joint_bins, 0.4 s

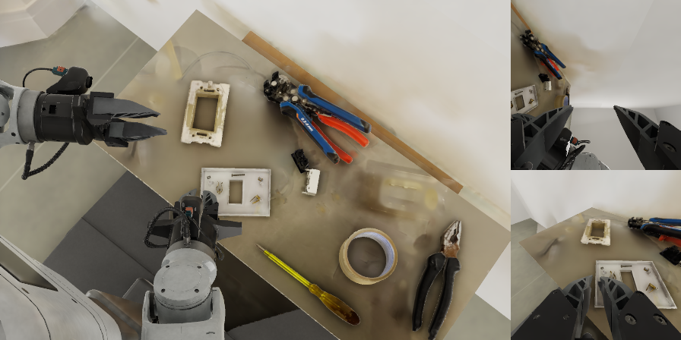R joints -106 -80 50 -74 1 3 -6, 254 42 35, 60 47 -65, 61 -79 0, 15. L joints 118 -63 -84 -82 -78 38 -52, 273 122 234, 59 -81 0, 0 0 100, 67. Camera 133 -180 1105, 20 16 -97, 63 -78 0

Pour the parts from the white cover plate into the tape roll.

134 123 128 142 128 122 129 45 128 128 128 128 128 128 128 219
